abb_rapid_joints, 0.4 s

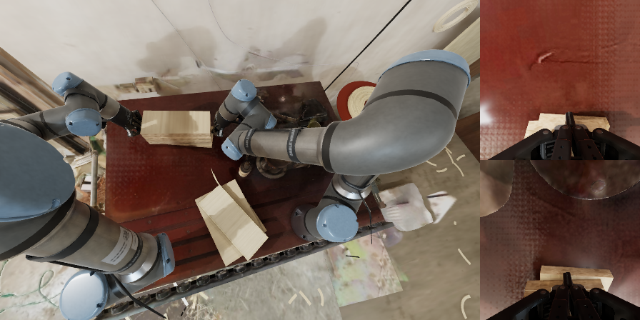R joints -50 -114 -117 -21 104 142, 496 -42 35, 7 36 -93, -98 18 0, 0. L joints -77 -113 -110 -56 70 -66, 549 259 34, -6 -37 -93, 99 -17 0, 0. Camera 97 5 776, 30 -18 -94, -22 -97 11
T_ROB_R: MoveAbsJ [-50.2,-114.1,-117.4,-21.4,103.7,141.8], vmax, fine, tool0;
T_ROB_R: g_MoveTo 0.4;
T_ROB_L: MoveAbsJ [-77.3,-112.9,-110.2,-55.8,69.8,-66.1], vmax, fine, tool0;
T_ROB_L: g_MoveTo 0.0;

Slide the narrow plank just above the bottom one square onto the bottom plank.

T_ROB_R: MoveAbsJ [-48.7,-112.6,-119.9,-19.3,102.3,146.6], vmax, fine, tool0;
T_ROB_R: g_MoveTo 0.0;
T_ROB_L: MoveAbsJ [-78.6,-114.1,-107.9,-57.7,70.2,-63.5], vmax, fine, tool0;
